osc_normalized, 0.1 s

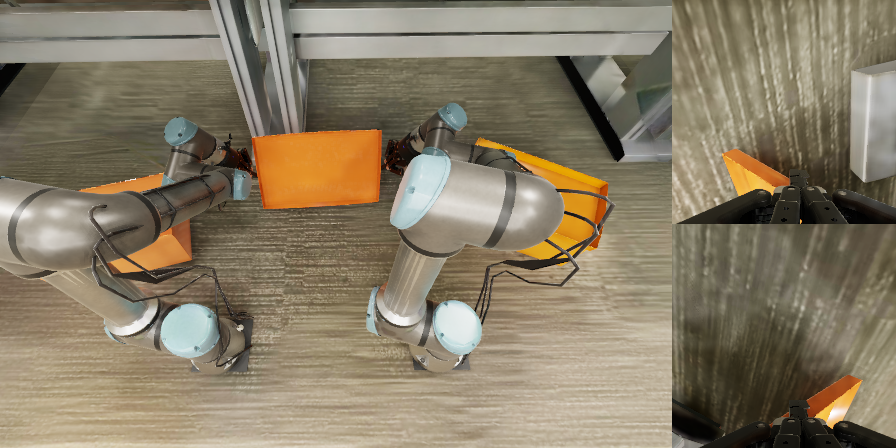R 547 -197 137, 19 47 -86, -91 -25 -33, 0. L 521 244 138, 26 -38 -89, 93 -14 34, 0. Camera -185 -36 998, 51 1 -86, -1 -100 -1

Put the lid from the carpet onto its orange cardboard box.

[0.022, -0.010, 0.004, 0.003, -0.049, -0.012, 1.00, 0.036, -0.010, 0.003, 0.005, -0.052, -0.009, 1.00]
